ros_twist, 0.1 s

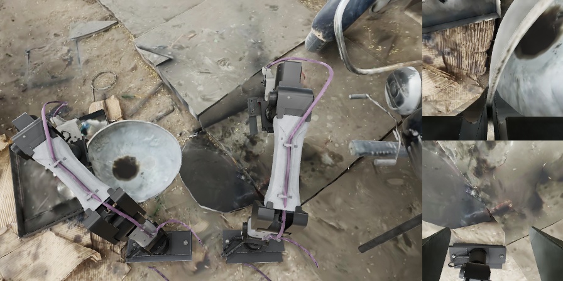R 274 -203 297, 43 1 -90, 3 -100 0, 87. L 184 338 241, 26 -1 -97, 28 -96 9, 3. Camera -111 -36 954, 48 1 -88, -3 -100 -2

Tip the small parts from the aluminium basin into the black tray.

right_twist: {linear: {x: 0.000, y: 0.000, z: 0.000}, angular: {x: 0.00, y: 0.00, z: 0.00}}
right_gripper: {position: 0.087}
left_twist: {linear: {x: 0.028, y: -0.126, z: -0.033}, angular: {x: -0.19, y: 0.06, z: -0.21}}
left_gripper: {position: 0.000}
